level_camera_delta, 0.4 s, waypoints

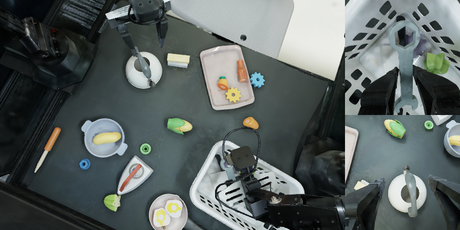R -60 556 283, 19 76 -62, -92 -9 -39, 61. L 177 678 -67, -12 97 19, 94 5 33, 18. Camera 756, 1 98 18, 100 -1 0

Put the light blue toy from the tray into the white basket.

R500501499500500500500 L502533499500498499482
